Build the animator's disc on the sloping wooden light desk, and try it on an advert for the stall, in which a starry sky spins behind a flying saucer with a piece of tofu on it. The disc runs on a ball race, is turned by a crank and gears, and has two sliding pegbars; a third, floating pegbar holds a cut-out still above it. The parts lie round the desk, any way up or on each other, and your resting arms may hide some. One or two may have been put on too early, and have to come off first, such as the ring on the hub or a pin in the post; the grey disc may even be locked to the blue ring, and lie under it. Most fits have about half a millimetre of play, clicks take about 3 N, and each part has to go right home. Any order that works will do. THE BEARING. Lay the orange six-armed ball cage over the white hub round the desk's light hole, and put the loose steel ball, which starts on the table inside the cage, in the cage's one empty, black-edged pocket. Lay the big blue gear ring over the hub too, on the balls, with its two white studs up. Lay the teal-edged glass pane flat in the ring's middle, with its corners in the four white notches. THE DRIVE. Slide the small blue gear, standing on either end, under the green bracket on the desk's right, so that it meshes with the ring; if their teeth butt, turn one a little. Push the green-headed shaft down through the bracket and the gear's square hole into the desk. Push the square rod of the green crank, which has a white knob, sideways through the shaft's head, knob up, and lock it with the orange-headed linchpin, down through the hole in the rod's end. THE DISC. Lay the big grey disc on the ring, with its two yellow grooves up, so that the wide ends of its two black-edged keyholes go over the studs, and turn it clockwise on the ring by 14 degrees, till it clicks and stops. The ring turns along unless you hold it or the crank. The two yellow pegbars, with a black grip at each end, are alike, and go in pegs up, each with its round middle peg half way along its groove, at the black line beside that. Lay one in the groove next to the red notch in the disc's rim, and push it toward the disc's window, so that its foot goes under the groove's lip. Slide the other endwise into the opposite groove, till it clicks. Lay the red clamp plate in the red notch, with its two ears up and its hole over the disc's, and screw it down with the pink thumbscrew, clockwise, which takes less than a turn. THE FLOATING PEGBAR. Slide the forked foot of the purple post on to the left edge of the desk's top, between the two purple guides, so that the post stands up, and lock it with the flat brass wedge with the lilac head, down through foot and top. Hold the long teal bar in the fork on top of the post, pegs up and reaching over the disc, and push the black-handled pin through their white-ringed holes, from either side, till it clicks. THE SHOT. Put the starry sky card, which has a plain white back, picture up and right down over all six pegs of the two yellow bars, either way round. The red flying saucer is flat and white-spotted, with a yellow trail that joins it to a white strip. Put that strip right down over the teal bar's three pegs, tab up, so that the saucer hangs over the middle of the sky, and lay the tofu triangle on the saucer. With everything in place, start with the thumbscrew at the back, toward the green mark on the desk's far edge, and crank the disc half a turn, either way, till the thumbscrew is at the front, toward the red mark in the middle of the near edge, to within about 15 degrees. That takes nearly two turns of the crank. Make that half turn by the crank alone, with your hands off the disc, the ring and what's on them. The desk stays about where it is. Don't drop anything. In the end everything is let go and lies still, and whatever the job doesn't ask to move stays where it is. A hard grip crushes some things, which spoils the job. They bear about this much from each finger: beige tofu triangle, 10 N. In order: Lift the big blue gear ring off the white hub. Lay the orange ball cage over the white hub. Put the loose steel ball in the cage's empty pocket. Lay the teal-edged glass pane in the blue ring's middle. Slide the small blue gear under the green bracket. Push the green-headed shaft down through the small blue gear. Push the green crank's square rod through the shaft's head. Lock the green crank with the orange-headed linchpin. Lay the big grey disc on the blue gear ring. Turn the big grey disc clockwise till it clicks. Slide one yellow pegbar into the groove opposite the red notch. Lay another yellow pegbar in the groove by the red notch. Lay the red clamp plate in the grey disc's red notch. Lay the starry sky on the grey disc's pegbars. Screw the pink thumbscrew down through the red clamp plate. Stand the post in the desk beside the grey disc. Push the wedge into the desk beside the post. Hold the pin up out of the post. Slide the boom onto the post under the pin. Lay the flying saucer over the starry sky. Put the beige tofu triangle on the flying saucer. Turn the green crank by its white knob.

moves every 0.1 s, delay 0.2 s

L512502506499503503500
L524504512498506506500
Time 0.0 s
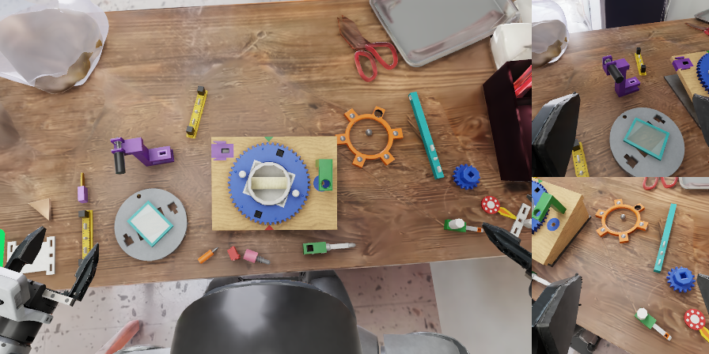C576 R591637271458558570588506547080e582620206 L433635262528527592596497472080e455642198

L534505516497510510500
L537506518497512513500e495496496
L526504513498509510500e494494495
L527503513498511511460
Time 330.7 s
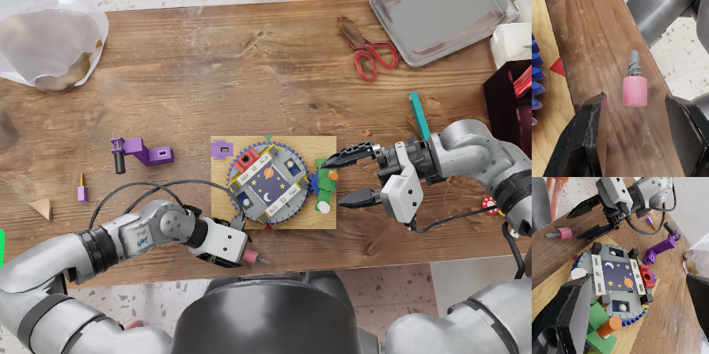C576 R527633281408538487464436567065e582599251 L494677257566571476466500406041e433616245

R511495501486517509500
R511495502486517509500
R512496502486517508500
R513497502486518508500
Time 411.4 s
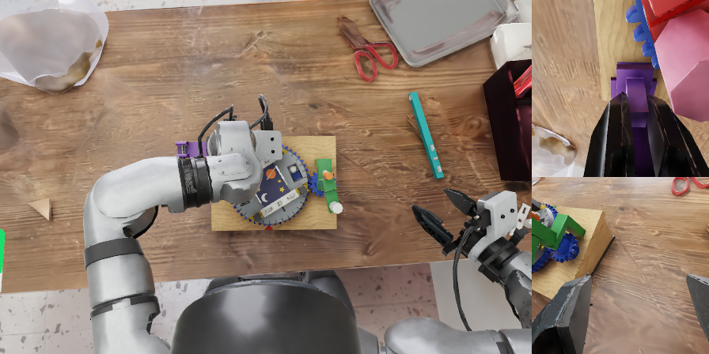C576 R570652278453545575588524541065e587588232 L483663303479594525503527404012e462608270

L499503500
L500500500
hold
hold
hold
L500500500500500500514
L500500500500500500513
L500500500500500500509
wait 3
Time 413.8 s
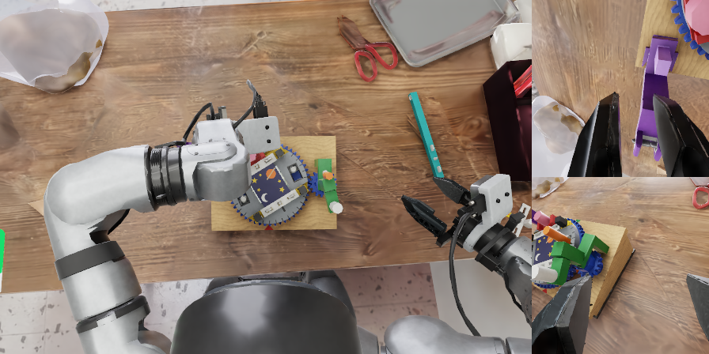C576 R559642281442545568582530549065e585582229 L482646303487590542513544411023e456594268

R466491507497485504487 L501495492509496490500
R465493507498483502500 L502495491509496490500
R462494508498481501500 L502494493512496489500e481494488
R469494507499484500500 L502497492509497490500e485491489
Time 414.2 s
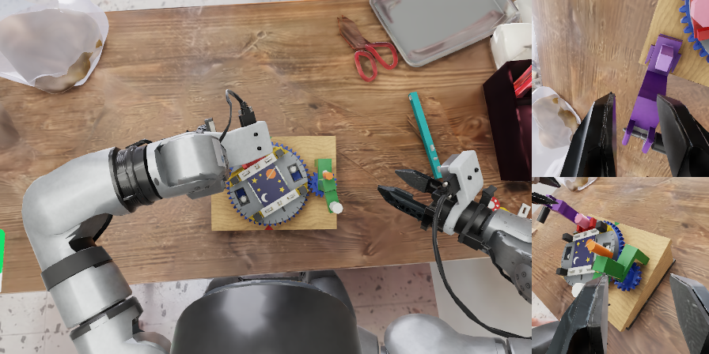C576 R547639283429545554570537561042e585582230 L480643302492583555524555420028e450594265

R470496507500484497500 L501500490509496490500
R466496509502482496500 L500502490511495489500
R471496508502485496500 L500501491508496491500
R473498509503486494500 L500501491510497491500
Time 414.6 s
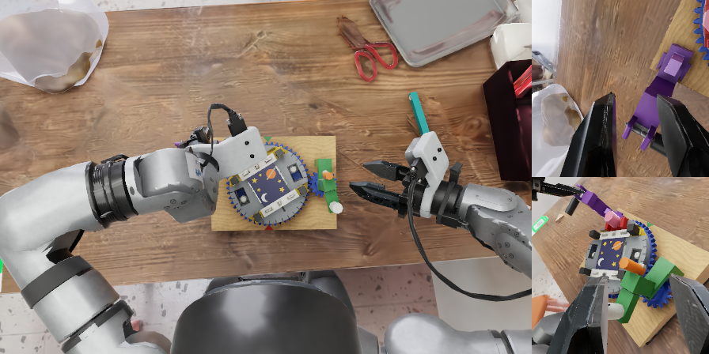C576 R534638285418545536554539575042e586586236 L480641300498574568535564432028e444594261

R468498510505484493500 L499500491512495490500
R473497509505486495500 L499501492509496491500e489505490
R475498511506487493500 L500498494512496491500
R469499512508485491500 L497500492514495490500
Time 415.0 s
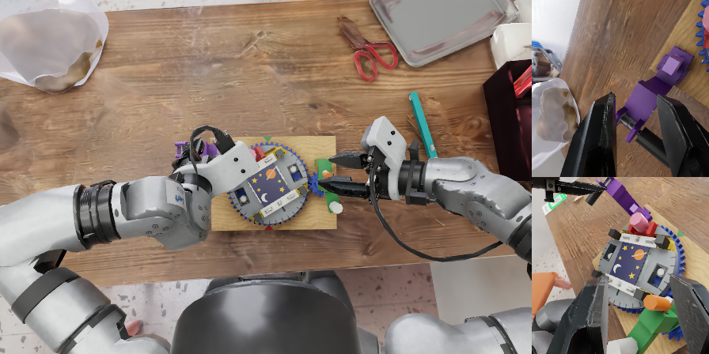C576 R523639287416550521542534584042e585592244 L479642297501565576545567442028e439597257

R474497510507488493500 L498501492510496491500
R476499511509490491500 L499498492512497491500
R470499513511488490500e481511529 L497499491515496490500
R473497511509490493500e484510524 L498501492511497492500
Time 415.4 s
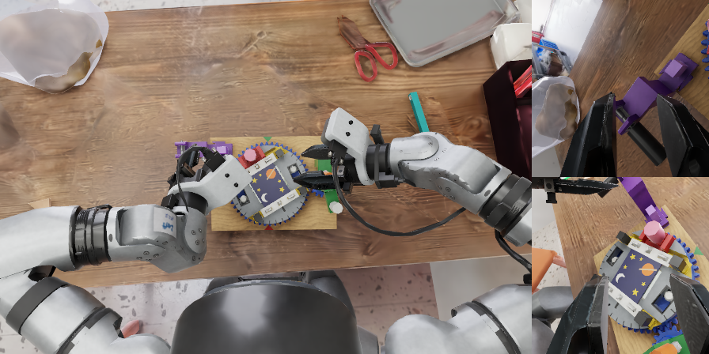C576 R515641289419557512532526591042e581595254 L477641295502553585555570455028e436601253

R475497514511492492500 L499498492513497490500
R470498516514490490500 L497500489514495489500
R474496512512491492500 L498501490511496491500
R477501514512493491500 L499498491513497491500
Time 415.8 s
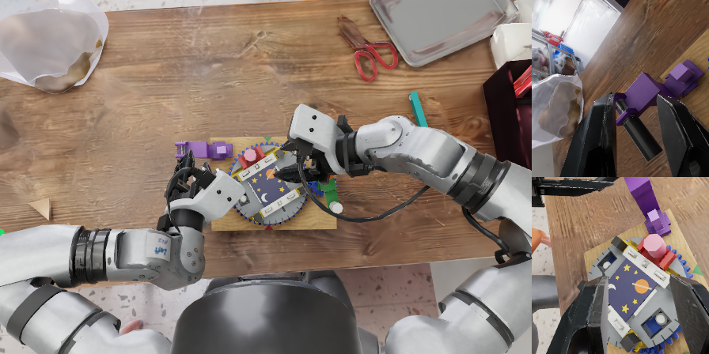C576 R504642291424565505519514597042e574598262 L475643292501539592565570470028e433607250

R471503514514492490500 L498501488514496490500
R474500512512494492500 L499503488510497491500
R476502513513495492500 L498501489512497491500e497522482
R471504516516495490500 L496503487514496490500e497526474
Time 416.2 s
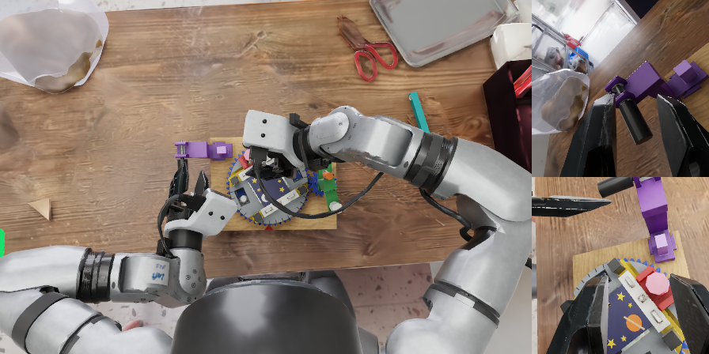C576 R495646293431573506509501600042e563598270 L474643289499524597573567484028e432615244

R473501513514495493500 L497501490512497491500
R476503514513496493500 L498497492515497491500
R474506516515497493500 L496502488515496489500
R477501513512497495500 L497503489511497492500
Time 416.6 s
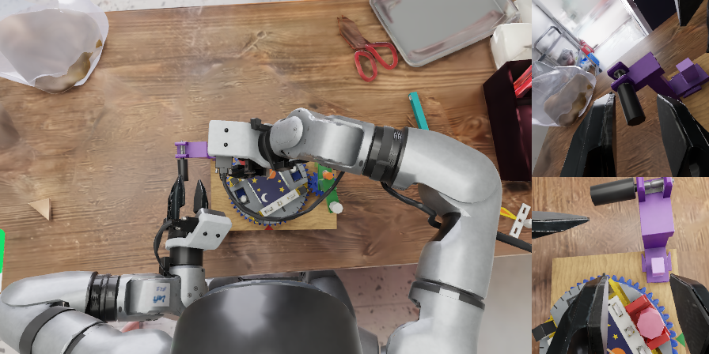C576 R488650297439579512504488599042e553599274 L472645286496510599579561497028e432622238

R482503514511498497500 L498501493510498493500
R483505514510499497500e481509501 L498504493509498493500
R482503510509498498500 L498507492506499493500e503513480
R487502511506500500500 L498506495505499494500
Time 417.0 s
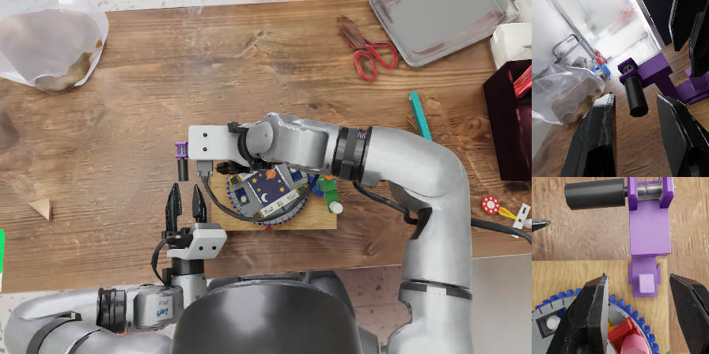C576 R481655298445581517497478597042e546601275 L471647283491497600583554509028e432627232

R489500511505500502500 L499506497504500495500
R488502507504499503500 L500507497504500496500
R490499506503498502500 L501508495501500497500e504509484
R491494504503498502500 L501506498e503508482
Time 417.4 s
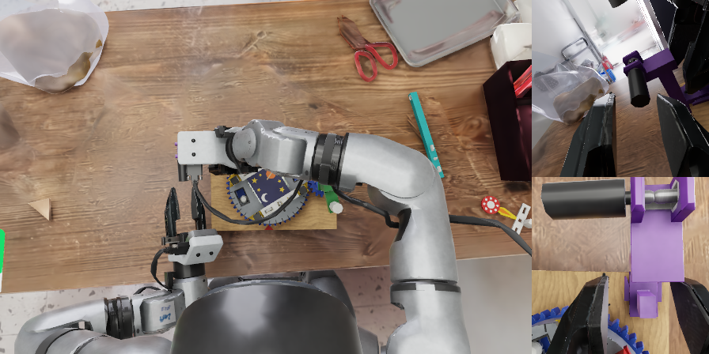C576 R479660300446582520498475597042e542604275 L469649283489490599585550515028e434631228

R492492503503499502500 L501502502
R493490502503499502500 L501500505
R493490503503499502500 L502503502
R493491502502499502500 L502504502498501497500e504506488
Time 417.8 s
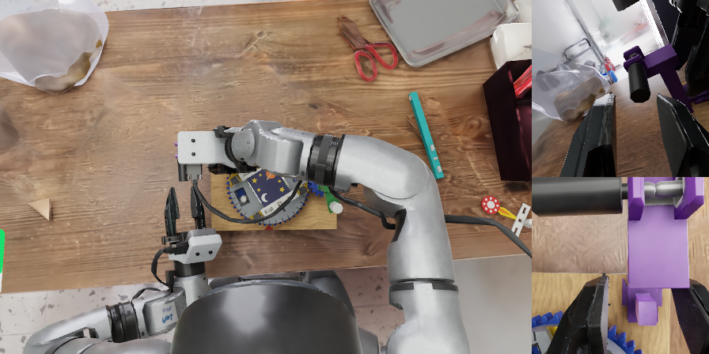C576 R479661301446582521498474597042e541605275 L469649284488488599585549516028e435633224

R493491502502499502500 L502505502498501497500e504507485
R493491502502499502500 L501502502
R495493502 L502500501
R497496501 L503502497
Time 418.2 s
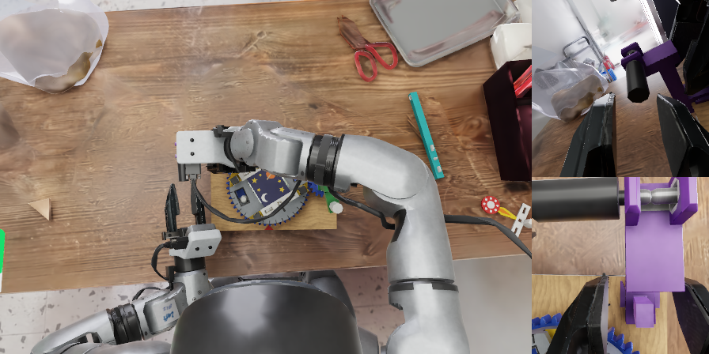C576 R478659301445581522498473596042e541605275 L468650286487489599586548517028e436634222

R499498500 L504502496498501498500
L504502496498501498500
L504502496498502498500
L503502496
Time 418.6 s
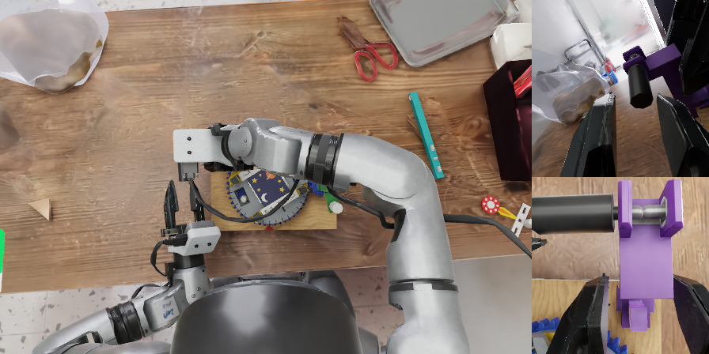C576 R477658302445580522498472596042e540605275 L468650286487488599586548517028e436634222

L502502497
L501501498
hold
hold
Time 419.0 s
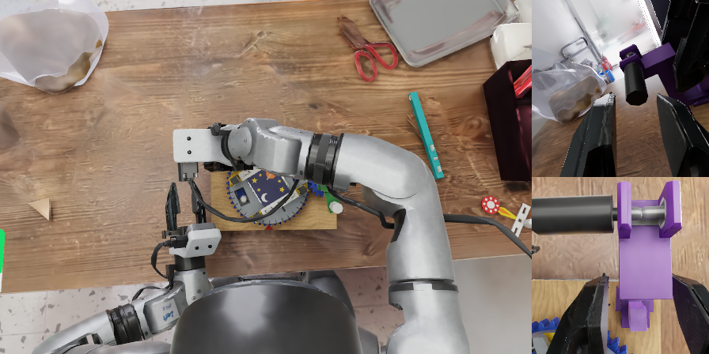C576 R477658302445580522498472596042e540605275 L469651285489490599587547515028e436634221

hold
hold
R499505501 L500500507
R497508502 L499500512500499500500
R497510503 L498500515
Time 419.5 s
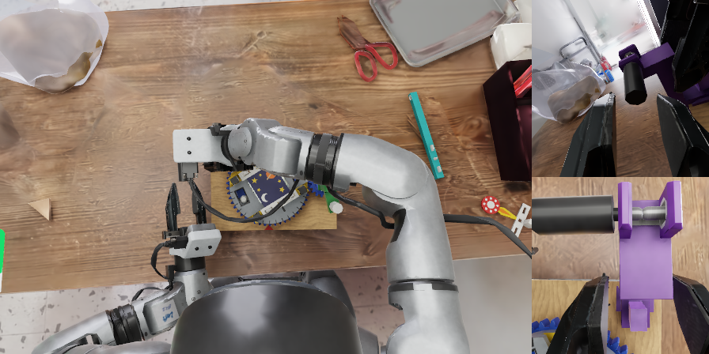C576 R477658301444580522498472596042e540605275 L469651286490490599587547514028e436634222

R499509502 L497501511499497500500
R500510501 L497501509e504505496
R499510500 L497501509e504505495
R499511500 L496499509
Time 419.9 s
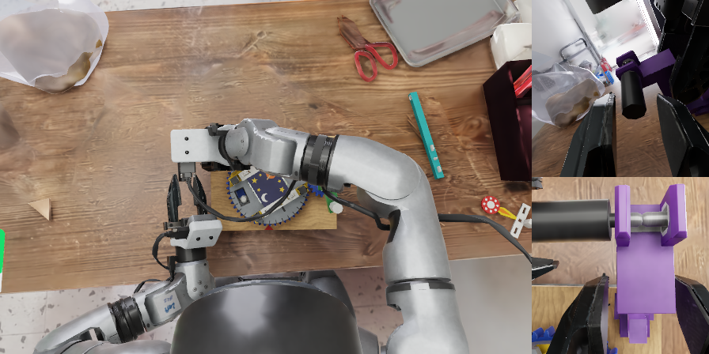C576 R475660302444580522498472596042e539606274 L470651289489490599587547515028e437635223

R499510501500499500500 L497497509
R500508500 L498498506
R500507500 L498499504
R500508500 L498500503
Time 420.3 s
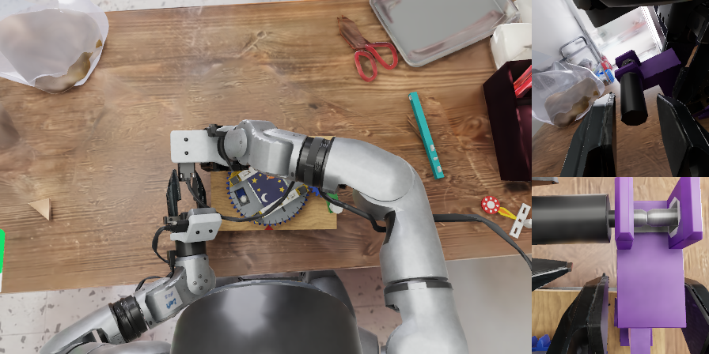C576 R475662303443579522498471596042e537608274 L469650291488490599587547515028e438636222

R499509500 L498500503
R500508500 L498500503
R501506499 L498501502
R501505498 L499501501499500500471
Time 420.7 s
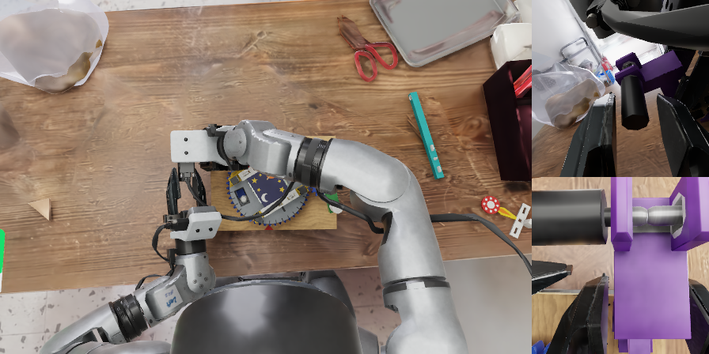C576 R474664303443579522498471596042e537608274 L469650292488490599587547516028e438636223

R501504498 L499500500499500500471
R501504498 L500500500500500499484
R501504498 L500500500500500500485
R501503499 L500500500500500500485
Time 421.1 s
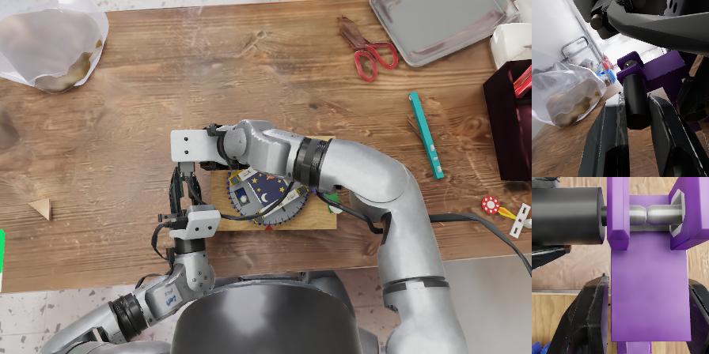C576 R474664304443579522498471596042e537609274 L468650292487490599587548516016e438636223

R501502499500500499460
R500501499500500499460
R500501500500500500474
R500501500500500500475
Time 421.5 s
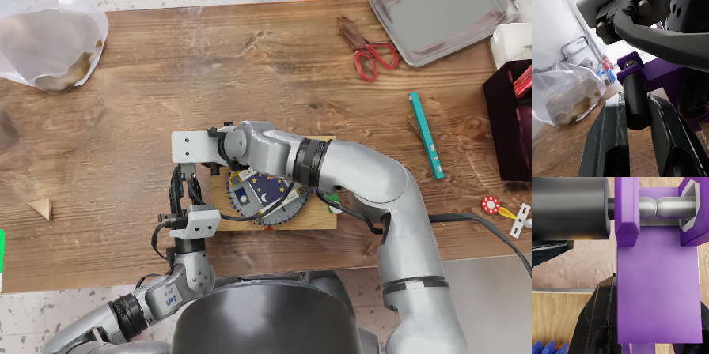C576 R475665303444580522498472596026e537609274 L468650292487490599587547516016e438636223

R500501499500500500475
R500501499500499500475
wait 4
L500501498
L500501496
L500503494
L500504493
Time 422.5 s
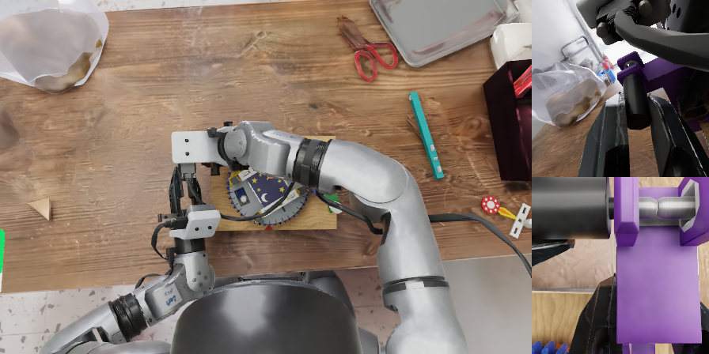C576 R475665303444580522497472596026e537609274 L468650292487490599587547516016e438636223

L500503495
L500503495
L500503494
L500504493
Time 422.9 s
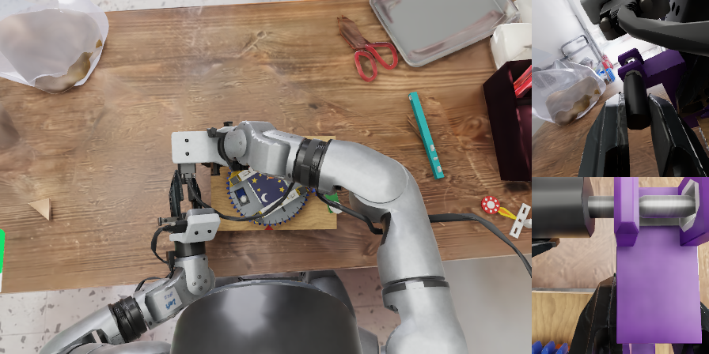C576 R475665303444580522497472596026e537609274 L468651291487490599587547516016e437636222

L501503493e502502490
L501503493e503503489
L501503494
L500503494
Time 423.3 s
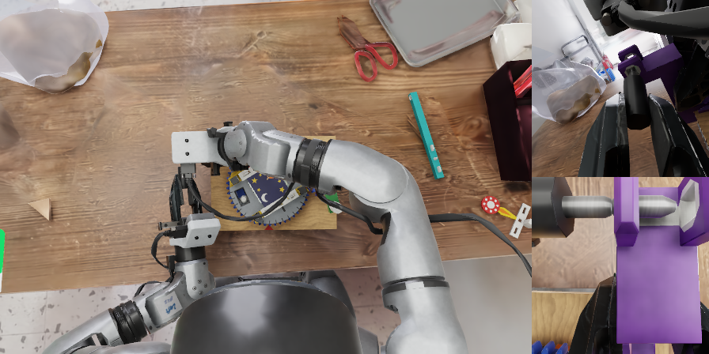C576 R475665303444580522497472596026e537609274 L468651288487490599587546516016e438636220

L501503494
L501503493
L501503492
L501504492
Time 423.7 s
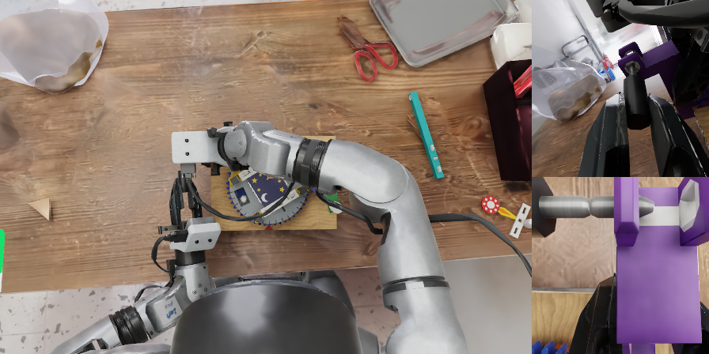C576 R475665303444580522497472596026e537609274 L468652287487490599587547516016e438637218

L501503493
L501503493
L501503492e503501489
L501502492e503502488
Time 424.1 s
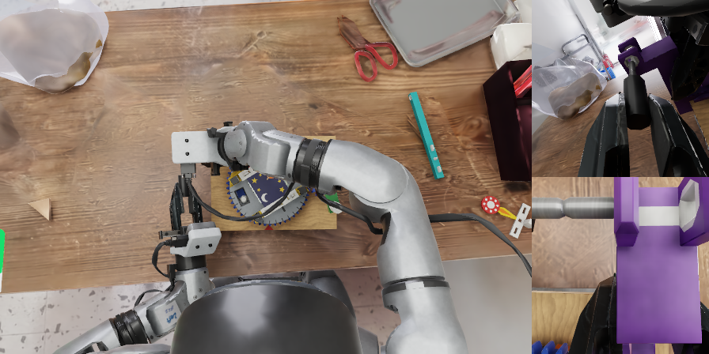C576 R475665303444580522497472596026e537609274 L469652285487491599587547516016e438637217

L501499495
L501498498
L502499498
L502500498
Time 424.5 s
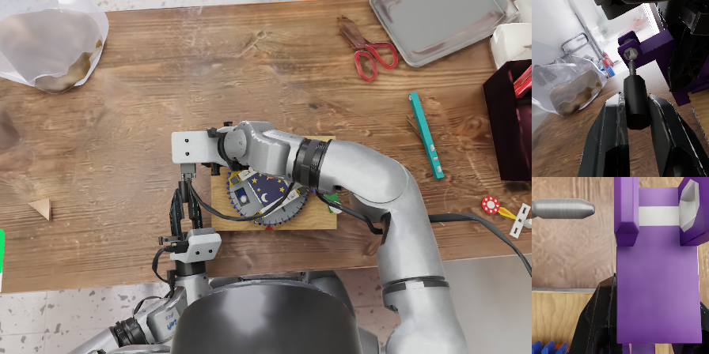C576 R475665303444580522497472596026e537609274 L468653283487491599587548516016e439637214

L502500498
L501500498
hold
hold
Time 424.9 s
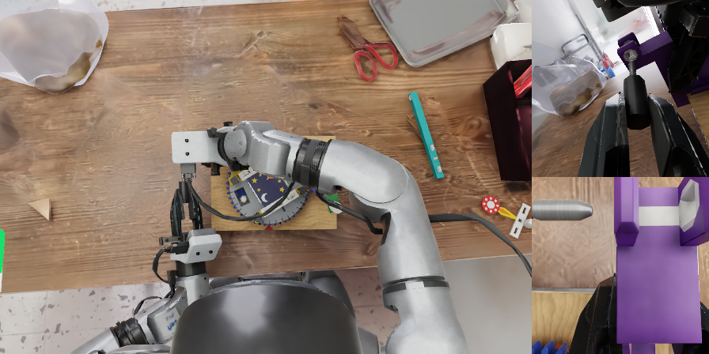C576 R475665303444580522497472596026e537609274 L469653283487491599587548516016e439637214

hold
hold
R500501500500500500516
R500501500500500500516
R500500500499500500513
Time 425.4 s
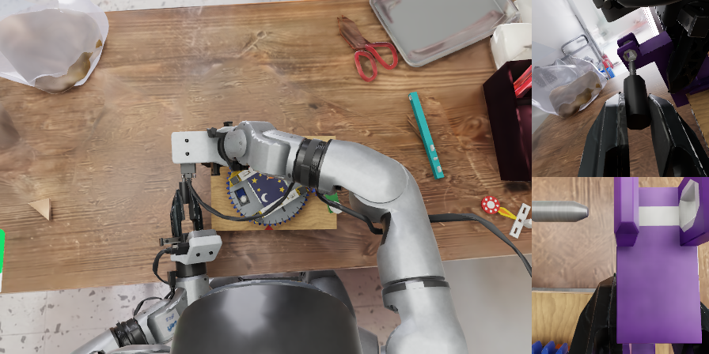C576 R475665303444580522497471596027e537609274 L469653283487491599587547516016e439637214

hold
hold
hold
hold
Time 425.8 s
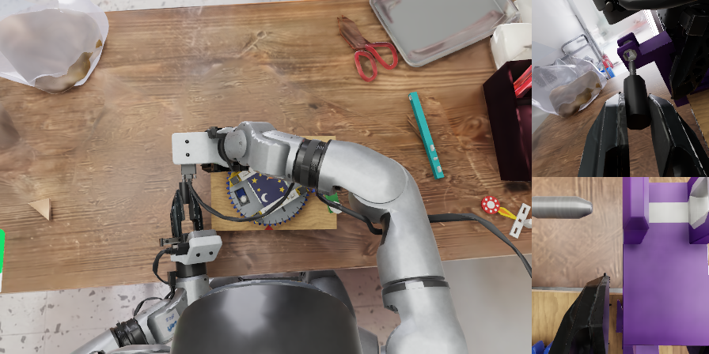C576 R475665303444580521496472596040e537609274 L469653283487491599587547516016e439637214

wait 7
R504488497
R508476494
R513460487
R515451481
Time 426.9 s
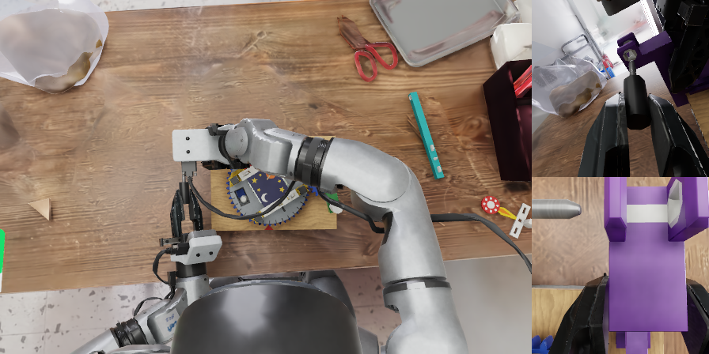C576 R476661304444580523497471596040e539606274 L469653283487491599587547516016e439637214

R517457481496503503500
R518468483494506507500
R518484492492510510500
R518493499491513512500
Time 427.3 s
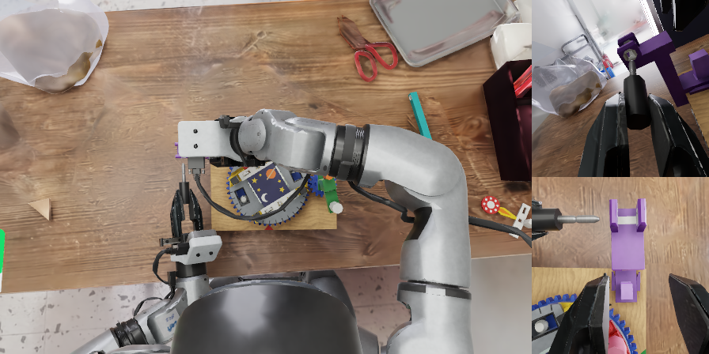C576 R483645300442578523502473596040e548599274 L469653283487491599587547516016e439637214

R520498506491515513500e527520491
R523498511492516514500e527520488
R527499515493517513493
R530500517494518512493
